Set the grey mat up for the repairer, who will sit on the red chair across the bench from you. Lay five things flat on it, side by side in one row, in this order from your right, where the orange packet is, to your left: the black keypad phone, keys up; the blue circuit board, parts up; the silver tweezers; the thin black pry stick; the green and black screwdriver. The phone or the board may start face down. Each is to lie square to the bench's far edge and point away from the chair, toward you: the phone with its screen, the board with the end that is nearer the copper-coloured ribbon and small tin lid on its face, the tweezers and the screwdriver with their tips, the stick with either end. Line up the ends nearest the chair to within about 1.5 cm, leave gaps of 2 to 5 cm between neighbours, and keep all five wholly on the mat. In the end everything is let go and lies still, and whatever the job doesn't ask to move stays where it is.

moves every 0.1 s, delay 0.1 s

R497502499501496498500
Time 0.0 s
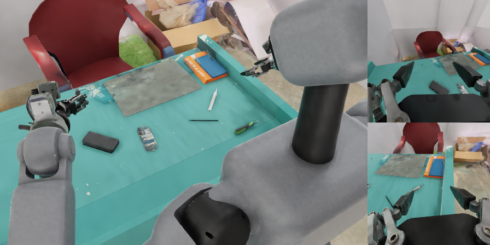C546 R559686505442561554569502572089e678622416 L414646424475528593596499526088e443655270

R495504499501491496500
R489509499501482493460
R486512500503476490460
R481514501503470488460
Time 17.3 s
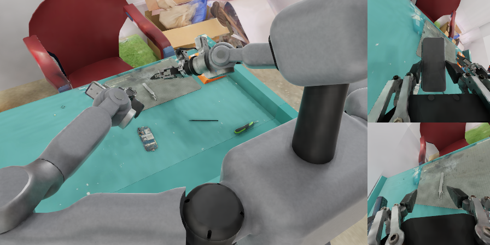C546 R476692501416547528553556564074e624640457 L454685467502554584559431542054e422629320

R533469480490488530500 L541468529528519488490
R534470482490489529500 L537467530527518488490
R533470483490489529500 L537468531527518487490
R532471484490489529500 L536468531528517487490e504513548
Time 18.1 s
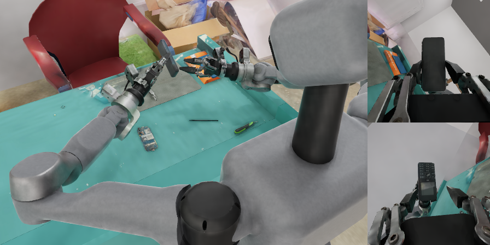C546 R498665485404473493473582551074e644652447 L487658488554474580529416454054e426642344

R503497497498498504500 L500494508505502498490e505494519
L500500504
Re500505498 L497499501
Re500505498 L498499501
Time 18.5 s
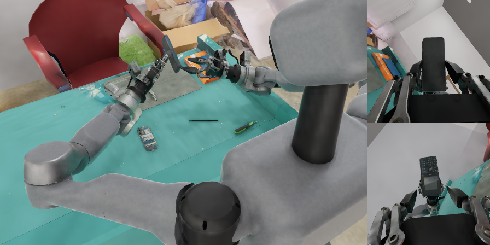C546 R499664485405471492471582550074e644653446 L487657490555472579528417451054e428642349

hold
hold
hold
hold
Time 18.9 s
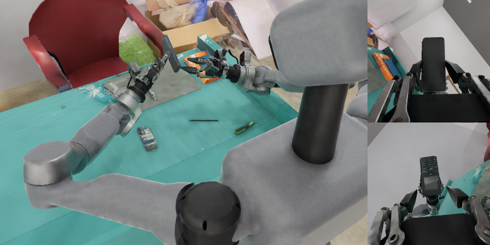C546 R499664485405471492471582550074e644654446 L487657490554472579528417451054e428642349

hold
hold
hold
R498499500
R495498501
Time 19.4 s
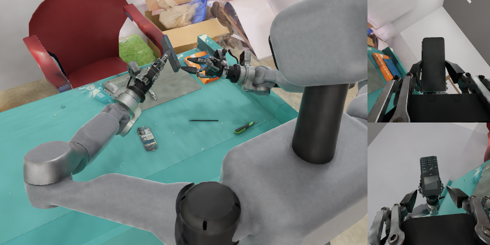C546 R498664485405471492471582550074e643655446 L487657490554472579528417451054e428642349

R489496501500501501500
R485493501
R483492499
R484492500
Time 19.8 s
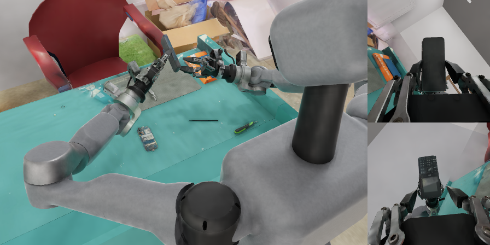C546 R493663485405471493471582550074e641656447 L487657490554472579528417451054e428642349

R488493500
R492495500
R496496501500500500463
R498497501500500500463
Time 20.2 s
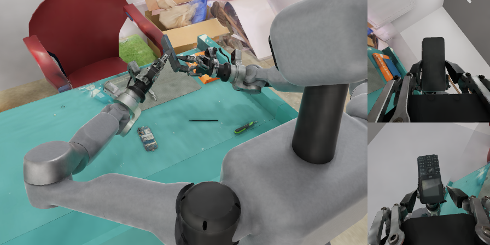C546 R490662485405471493471582550067e638656448 L487657490554472579528417451054e428642349

R500498501500500501471
R500500502500500500484 L502499499
R500499501500500500484 L502499499
R501499501500500500484 L502499499
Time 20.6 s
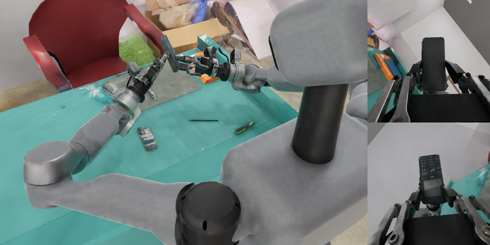C546 R489661484405470492471582549054e638656449 L486657490554472579529417452054e428642349

L502499499
L502499499
L502499499
L502499499
L502499499
L502499499
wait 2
L501500499500500500523
L501500499500500500523
L500501500500500500520
L496502502500499500507e500494503
